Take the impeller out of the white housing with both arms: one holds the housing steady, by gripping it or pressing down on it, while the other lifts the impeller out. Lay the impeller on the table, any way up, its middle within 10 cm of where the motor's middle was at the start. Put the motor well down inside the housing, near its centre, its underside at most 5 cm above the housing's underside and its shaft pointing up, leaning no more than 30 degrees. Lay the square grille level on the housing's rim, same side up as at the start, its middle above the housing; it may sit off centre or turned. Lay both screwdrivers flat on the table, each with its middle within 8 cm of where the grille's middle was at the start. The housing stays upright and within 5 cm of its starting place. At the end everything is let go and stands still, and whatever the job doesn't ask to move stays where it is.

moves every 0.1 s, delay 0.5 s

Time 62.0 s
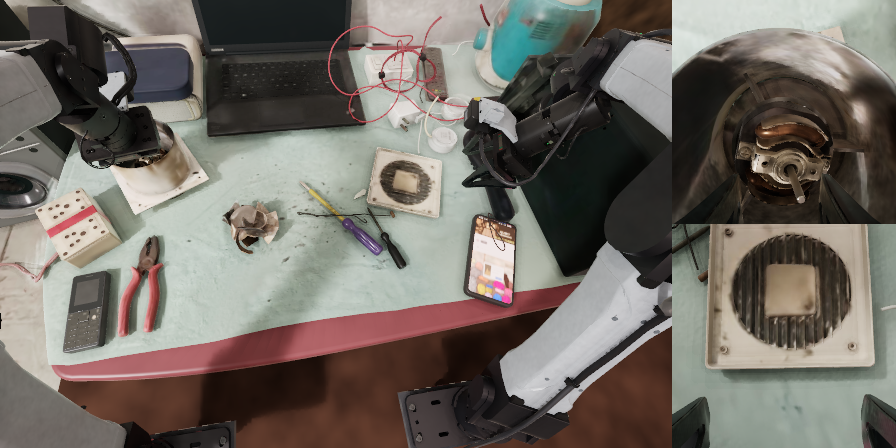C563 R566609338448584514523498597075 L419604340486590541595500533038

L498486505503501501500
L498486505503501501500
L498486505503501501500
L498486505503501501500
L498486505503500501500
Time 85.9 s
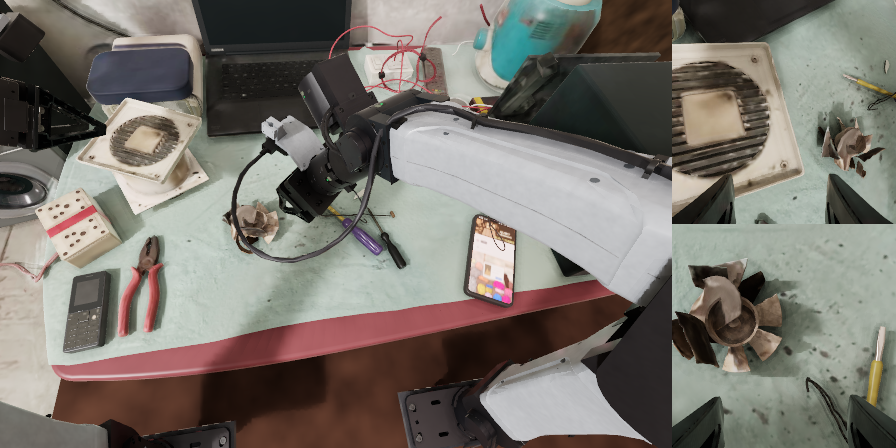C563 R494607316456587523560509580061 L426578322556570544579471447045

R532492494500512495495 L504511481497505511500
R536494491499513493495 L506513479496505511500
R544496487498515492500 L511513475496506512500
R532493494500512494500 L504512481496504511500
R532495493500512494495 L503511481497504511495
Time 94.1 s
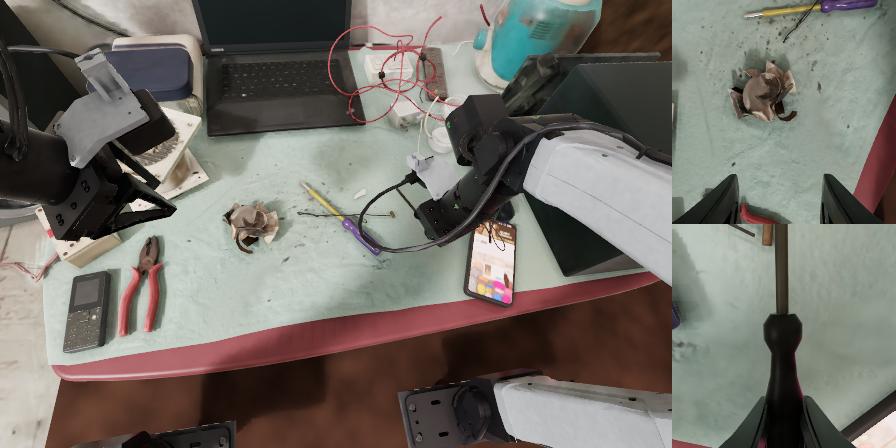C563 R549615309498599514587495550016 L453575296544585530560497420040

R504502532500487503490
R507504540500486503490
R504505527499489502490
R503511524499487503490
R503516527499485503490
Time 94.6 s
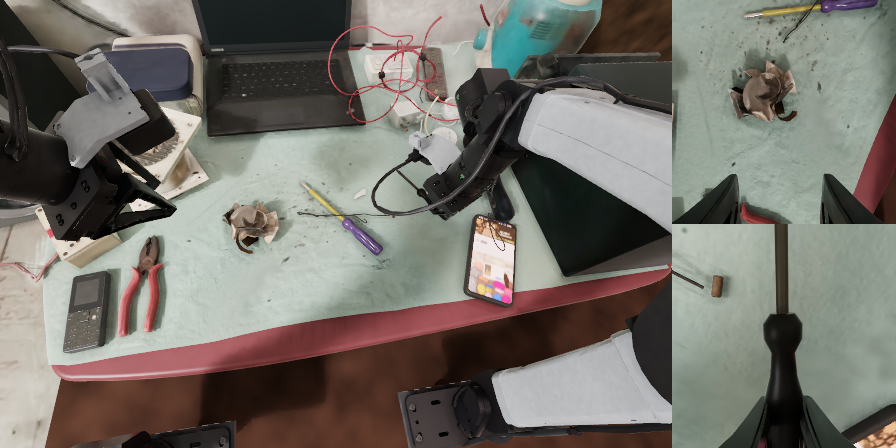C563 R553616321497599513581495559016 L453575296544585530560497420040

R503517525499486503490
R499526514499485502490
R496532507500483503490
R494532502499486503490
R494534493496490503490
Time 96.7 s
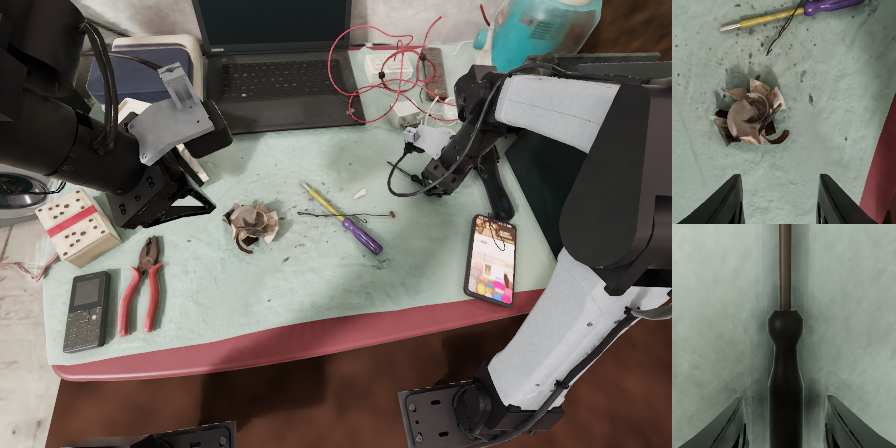C563 R558628337493599507562499578039 L467583301542589518547496412034

R473482476507500512500 L527501515502507504500
R469491474506500513500 L524503515502507504495
R464497469506500514500 L526503519503508505495
R458496460506500516500 L533509522502511505500
R465493470505500513500 L525508516502509504500
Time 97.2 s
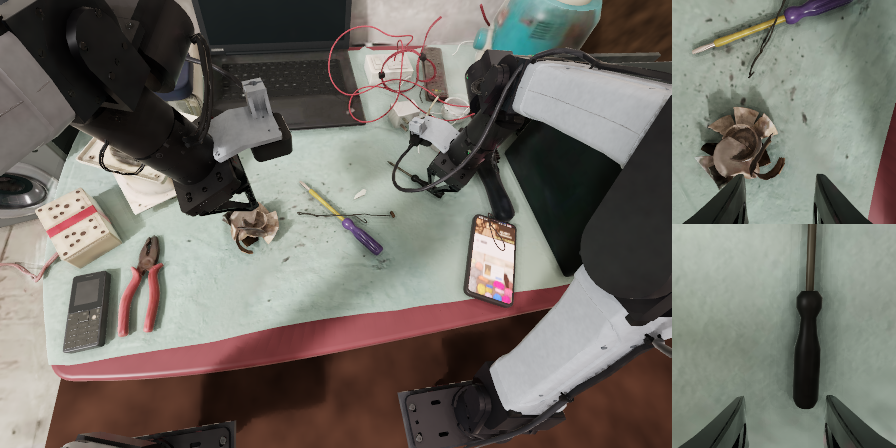C563 R555616333487597520564493577039 L479589306538592511536496407034

R466493470506500514506 L520511516502510504500
R465496467506501514506 L518513519503511505500
R461497459506500516500 L522519522502514505500
R468496468504500513500 L518516516502512504500
R468497468504500514500 L513516511503510503500
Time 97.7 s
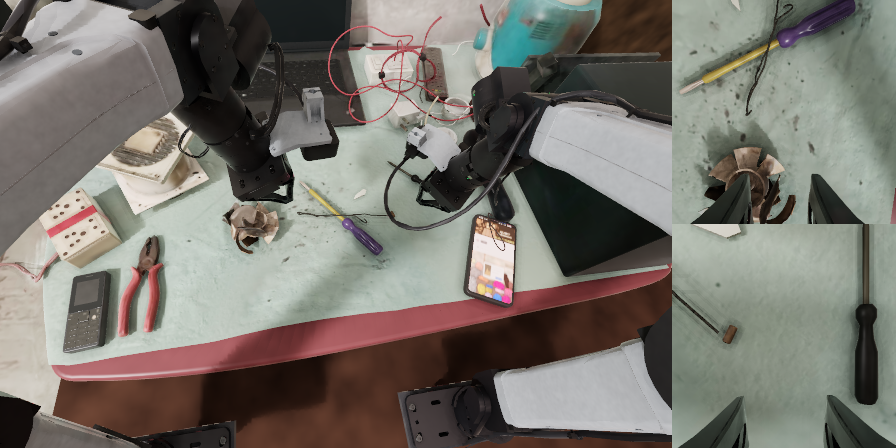C563 R546614324476592531566492575039 L488595311534594505529495404029

R467500467504501514500 L511513510504507502500
R466500462504501514500 L511515509504507501500
R471500468503501512500 L510518504501506502500
R479510477502501511500 L507519499500505502500
R486519484501501510500 L506519497500504502500
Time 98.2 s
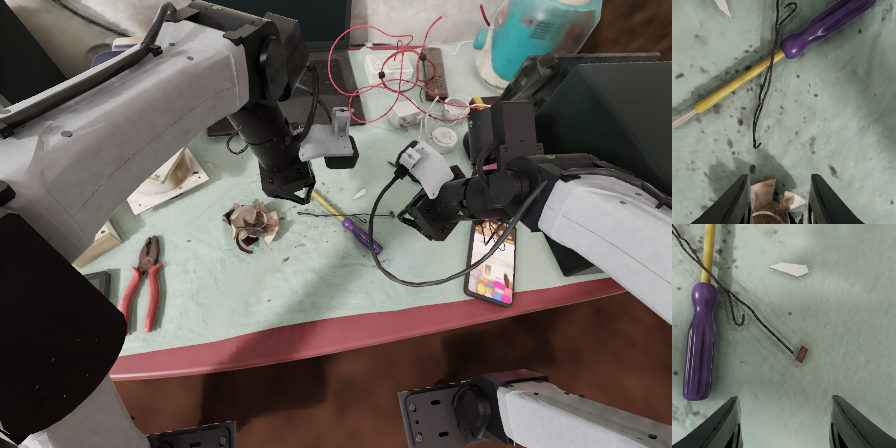C563 R536611315465583544569491572044 L492604317529596499519494402029

R490524485499500508500 L505517496500504502500
R490521485498499507500 L505515496499504502500
R489516487499498506500 L505513496499504501500
R489514488499497506500 L506512497500503501500
R490514488499497506500 L505511496500503501500
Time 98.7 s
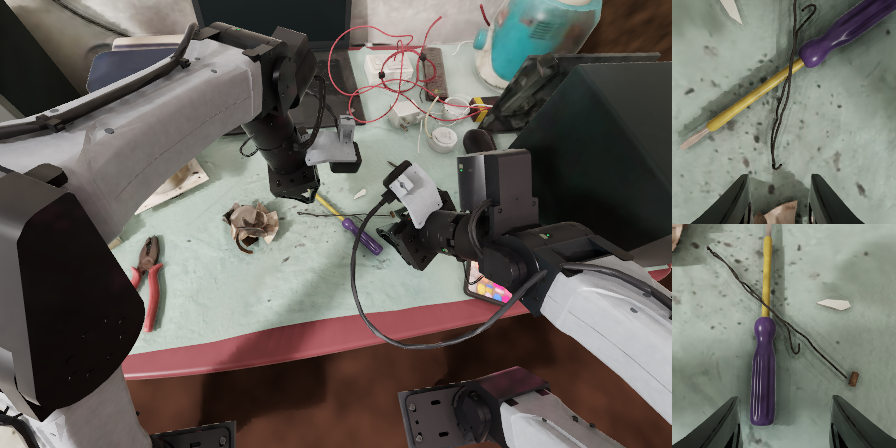C563 R528611307456571555572492569044 L494610320529596502516497401029

R490515487499497505500 L505510496499503501500
R490516487499497505500 L505510496499503501500
R492514487498497504500 L506508497500503501500
R493512487496497503500 L506507496500503501500
R493509488496496502500 L506505496499503501500
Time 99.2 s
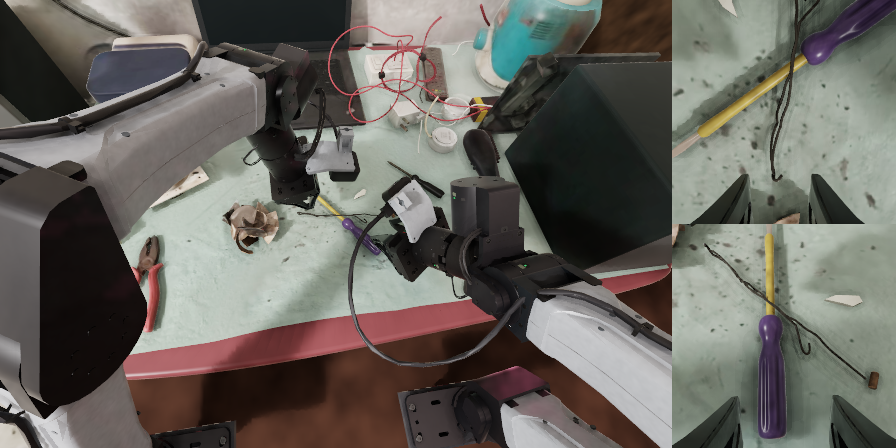C563 R526616307453566558574494567044 L494614320529596502515498401029

R493508490497496502500 L505504496499503501500
R493508490497496501500 L506503497500503501500
R494508490497496501500 L506503497500503501500
R494508490497496501500 L506503497500503501500
R494508490497496501500 L506503497500503501500
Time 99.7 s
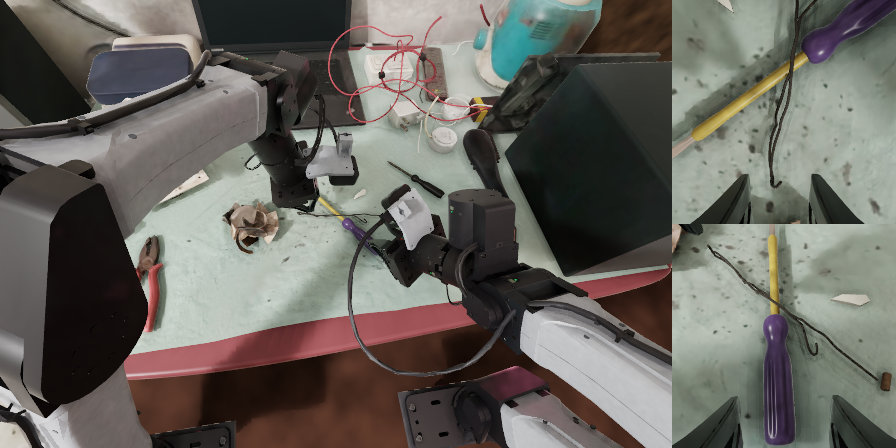C563 R526618306451564560575495566044 L494616320529596502515497401029

R494508490497496501500 L506503497500503501500
R494508490497496501500 L506503497500503501500
R495508491497497501500 L505502497
R496506493498498501500 L502502499
R498503496
R498501498
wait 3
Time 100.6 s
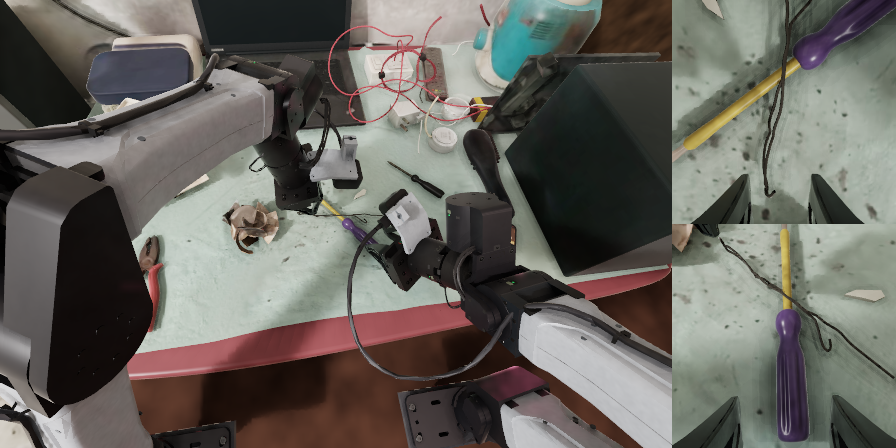C563 R524619304449565557573497568044 L495617319528596501513497401029

hold
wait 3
R499511506501499501500 L505510504500508500500
R498521512503499503500 L511520508500516500500
R500531508 L513527510500518500500
R502534502 L514525509502517498500
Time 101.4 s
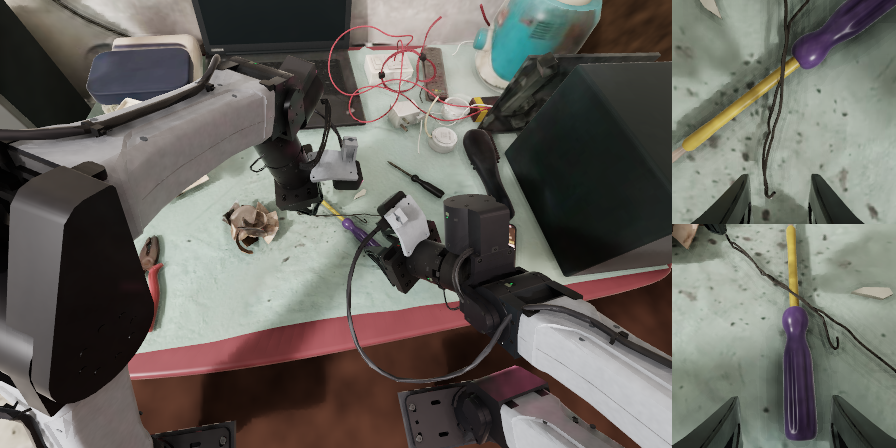C563 R524620303449565556573498569044 L495617319528596501513497401029

R504530501 L512520508503512497500
R505529501 L509519507503507496500
R506520499 L507512503502504497500
R506512498 L504507497
R508512497497502497460 L502507495498501499471
R508512497497502497460 L502507495498501499471
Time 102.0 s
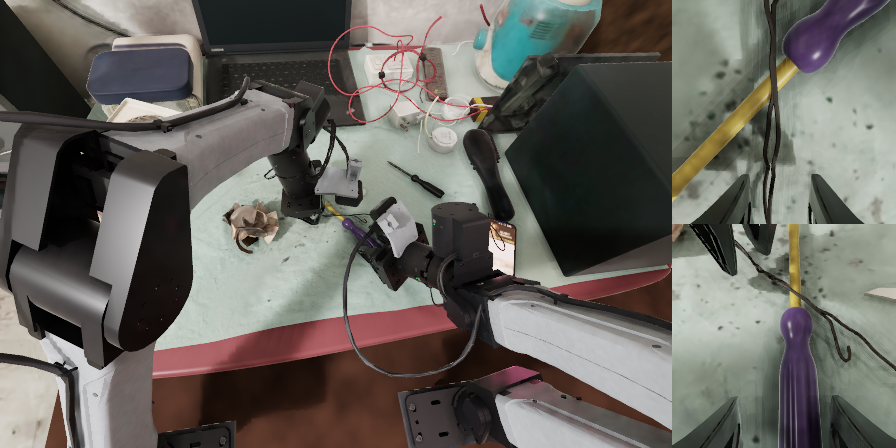C563 R521630307445560558571498570044 L497630322525597495495496400029

R509512498497503497479 L501507495498500500491
R509512497497502496480 L501507494
R509512497496502496480 L501507494
R509512497497502496480 L501507494
R509512497497502496490 L501507494
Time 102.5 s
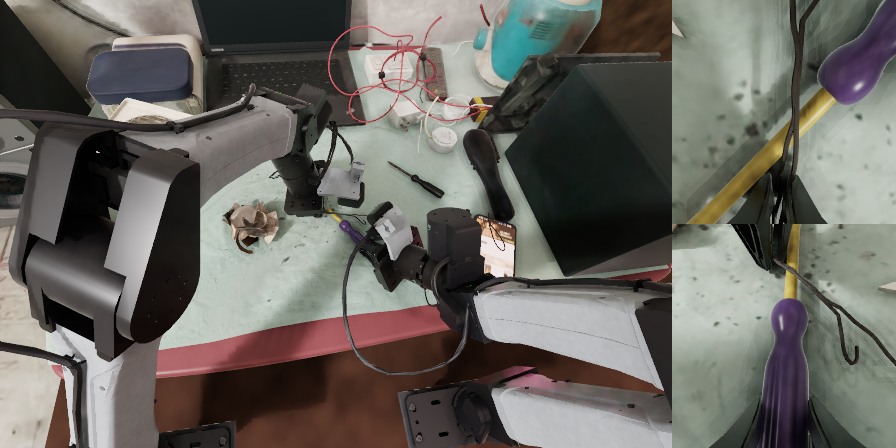C563 R521631308443558558570499571021 L498631323527596497493499400001

R509512497496502496490 L501507494
R520506489495500495490 L501507494
R532501481494498494490 L501507494
R531497481497497494490 L501507494
R530493482500494494490 L501507494
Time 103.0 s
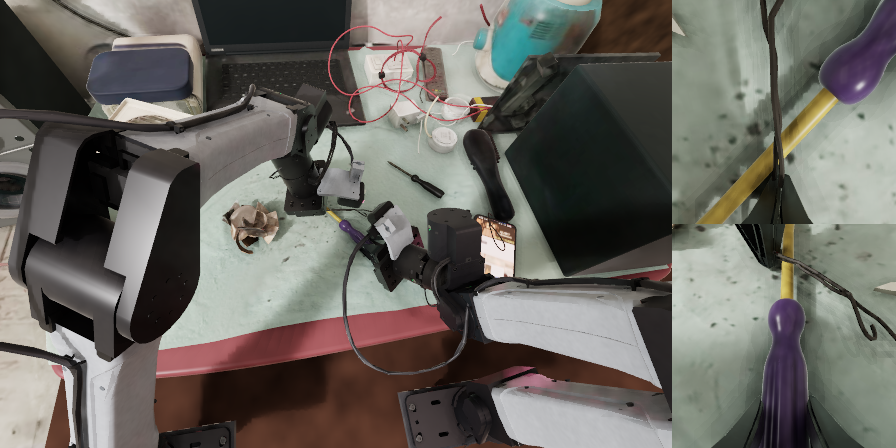C563 R521631308443558558570499571020 L498631323527596497493499400001

R533492481500492494490 L501507494
R529489486503492495490 L501507494
R530486492506491494490 L501507494
R534485493506490493490 L501507494
R532483498508490493490 L501507494
R534482500510488492490 L501507494
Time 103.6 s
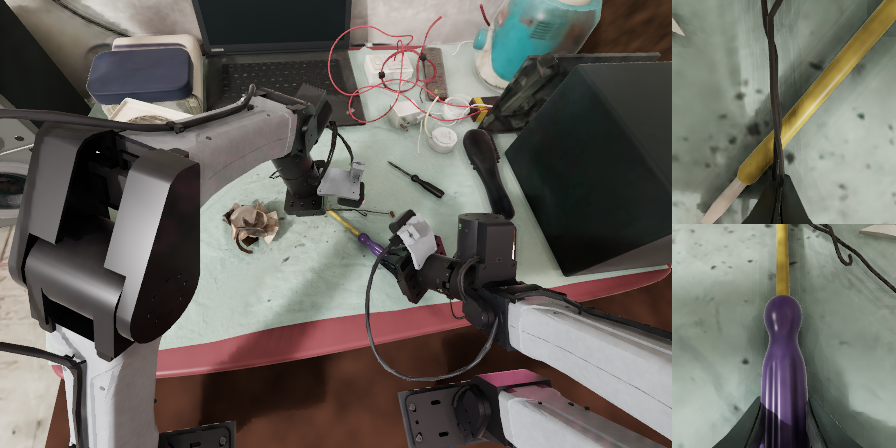C563 R534630297444567549569506572020 L498631323527596497493499400001

R537481500510488493490 L501507494
R534482503511488493490 L501507494
R522471517513489494490 L501507494
R512462526512491495490 L501507494
R508457531510495497490 L501507494
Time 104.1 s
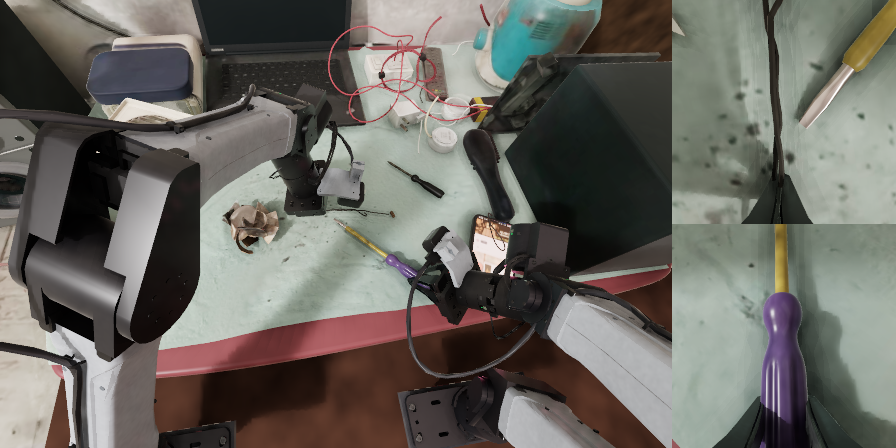C563 R546629289444572540566510574020 L498631323527596497493499400001

R505469538508498500490 L501507494497500500525
R502482544507500502490 L501507494497500500525
R500492546504502504490 L501507495498500500516
R500494546502504505490 L500492493497500500500
R500494547502504506490 L500477493496500500500
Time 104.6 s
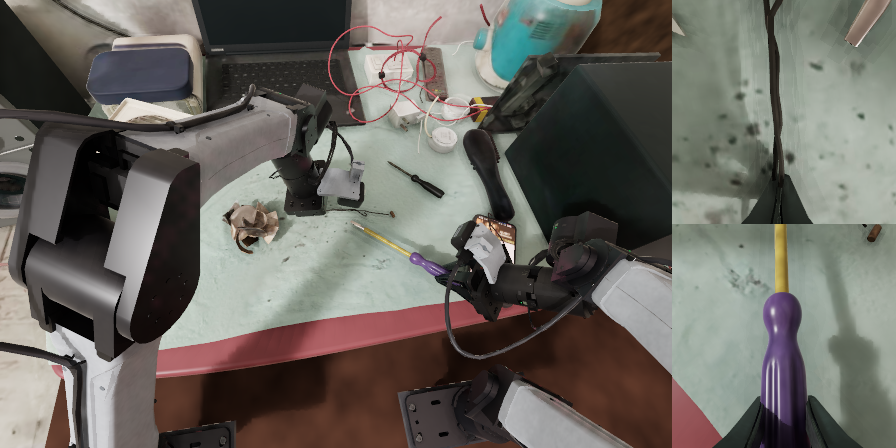C563 R553620293444573540560502580020 L498631323527596497493499400001

R500494547502504506490 L501462495
R500492534502503505490 L505462506503500498500
R499495530502502505490 L507455511506500496500
R500499531504502505490 L505447507505500497500
R500503536504502505490 L506437509506500496500
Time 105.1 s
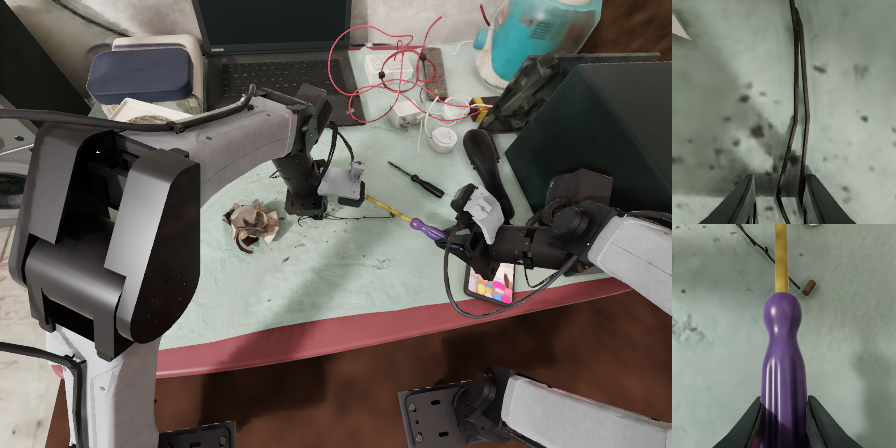C563 R553620309444570544560498580020 L498631321526596493493495400025

R500500526503501505490 L507446511508500495500
R499503517503501505490 L501447506508498495500
R500508512505500505490 L494444498507495495500
R499512507503500506490 L491439499508494494500
R497518499499499506490 L485437497510488492508
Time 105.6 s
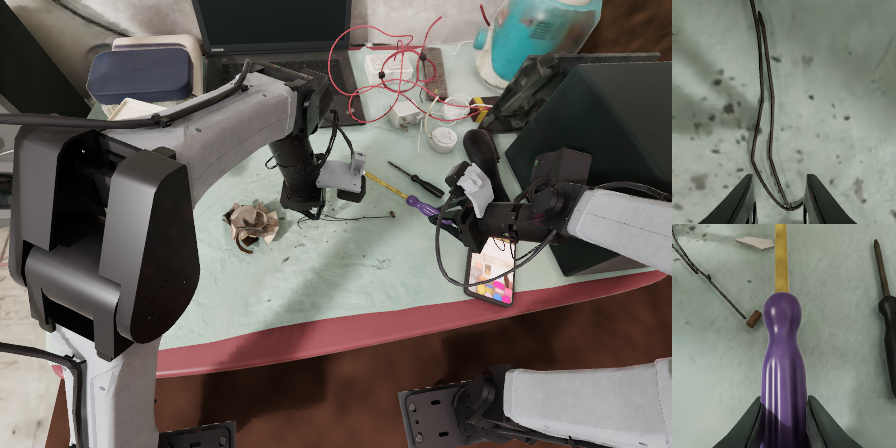C563 R553624322442566547563499578020 L497619320524596490493491401025

R498517497498500504490 L476442493510482491508
R499512498499500503490 L473454489507482492500
R500507498499500503524 L471460486505481492507
R500503499500500503524 L470465483504480491507
R500502499500500502518 L472469484503481492500
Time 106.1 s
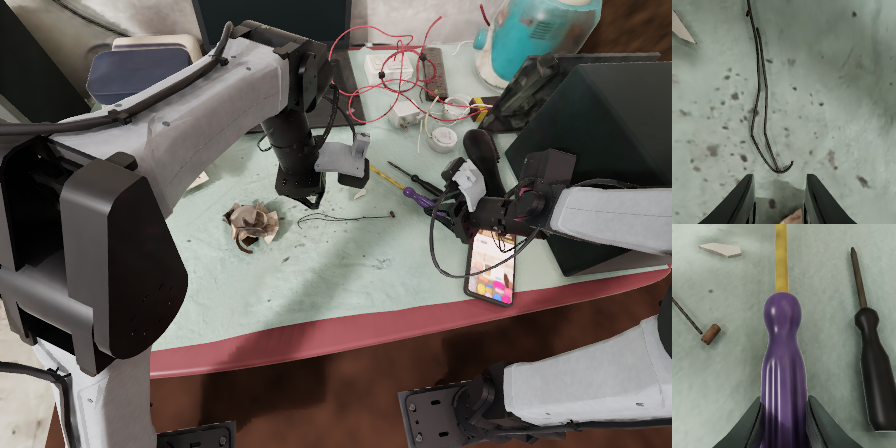C563 R553629326440562551563497578020 L495606318527596494497495400031

R500502498 L471465484504481491506
R501502498 L471464483505480491506
R501502499 L473468483505482492500
R505487496 L472466483505481492506
R508473493 L471468482505481491506
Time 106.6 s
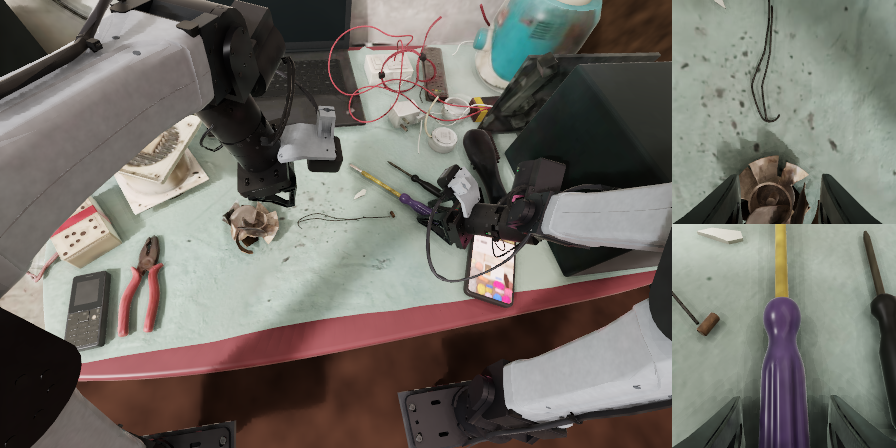C563 R553631326439561551563497578042 L484597312532595504517499401039

R510463496 L472470483504481492500
R513452506506502497508 L472469481505481492506
R512445510507504495508 L472470479504481491506
R511448509506505495500 L473472479503482492500
R510449509504507494509 L473472479504482492507
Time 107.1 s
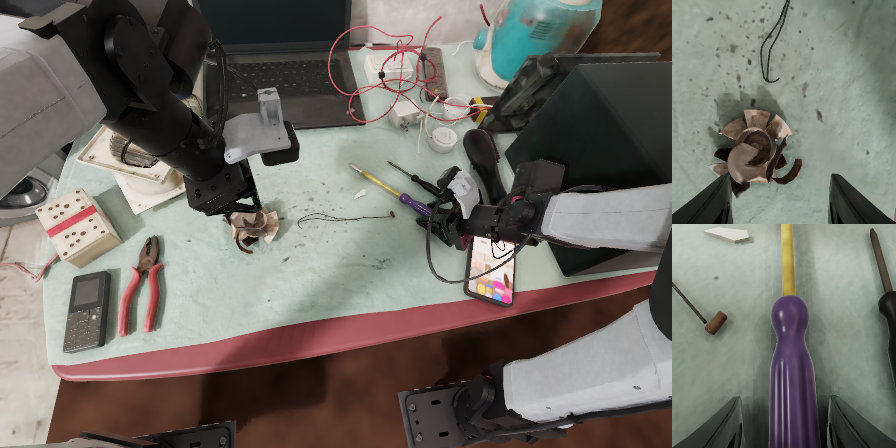C563 R552629321437563546563506578042 L471588305536592517540501408050

R508453507501508494509 L474473479504483492507
R507455507501509493505 L475475479503484492500
R506465508502507494500 L485480485503489493500
R505470507501506495510 L488482487503491494506
R505473506500506496509 L489484487503491495506
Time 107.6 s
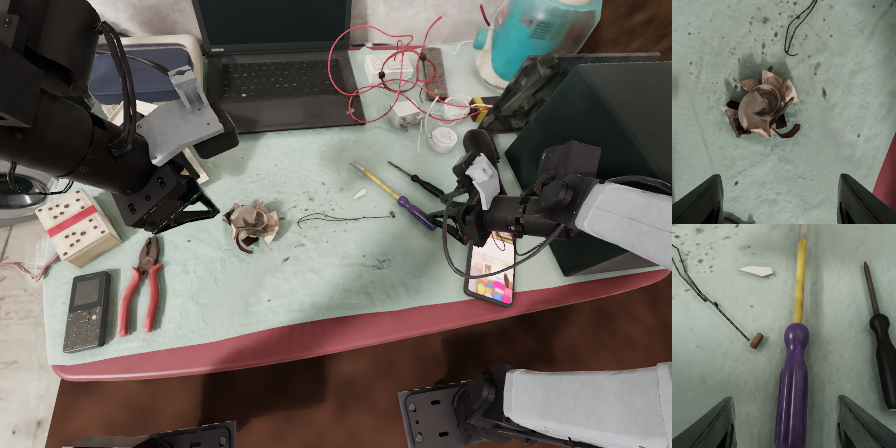C563 R553614320440564548565504576055 L460580300537589528558502419059

R504471506502505496500 L488483487503491495500
R504470506503505496500 L491483488504492495500
R504473506503504496500 L493485489503493496500
R504476506503503496500 L494485490503494496500
R504477505503503496500 L494486490503494496500
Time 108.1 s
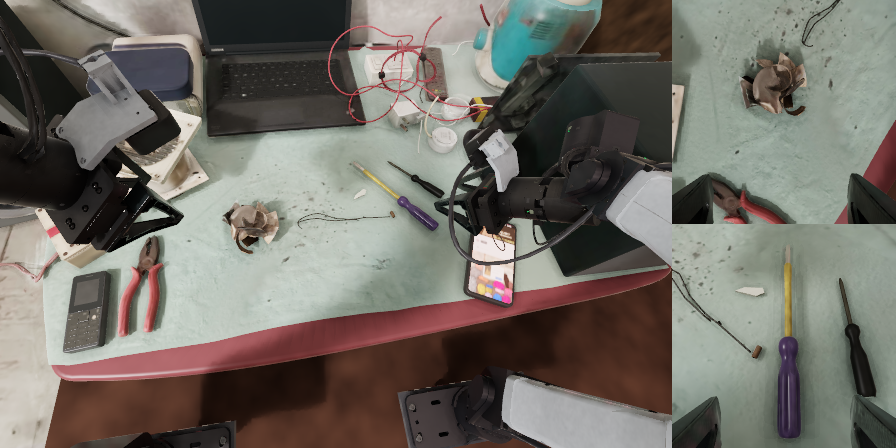C563 R553604319447568550571504570068 L452575295536586535570500428068

R504477505503503496500 L494485492504494496500
R504476505503503497500 L495484491504494497500
R504478506504502497500 L497485492504495497500
R504481505504502497500 L498486493504496497500
R503483505504501497500 L500487495504497498500
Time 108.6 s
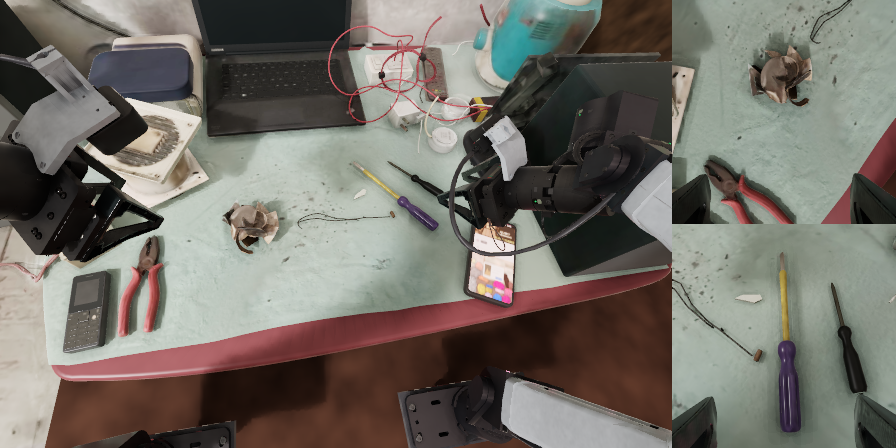C563 R553599319451570551574503567068 L448573292536585538575498434068

R503484505504501497500 L500488495504497498500
R503484505504501498500 L501488495503498498500
R503484505504501498500 L501488495503498498500
R503484505504500498500 L501488495504498498500
R503484505504500498500 L500488496504498498500
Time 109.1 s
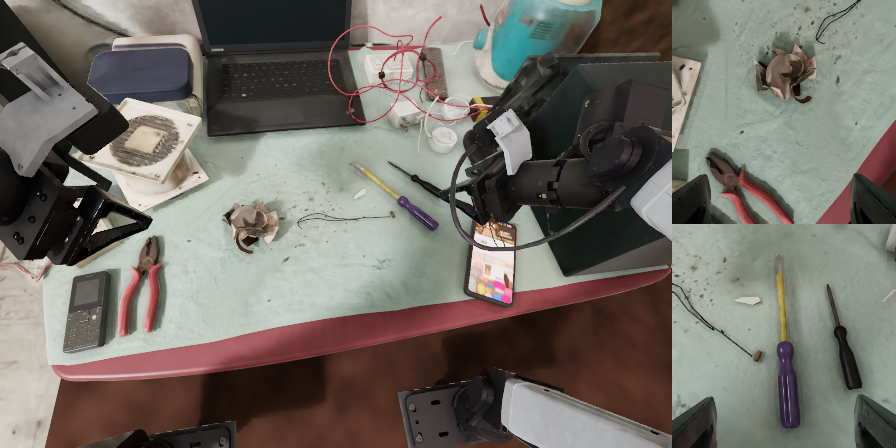C563 R554597320452571552575502566068 L446572292535585540577498436068

R504484505504500498500 L501488496504498498500
R503485505504500498500 L500488496504498498500
R503485505504500498500 L500488496504498498500
R503485505504500498500 L500488496504498498500
R504486505504500498500 L501488496504498498500
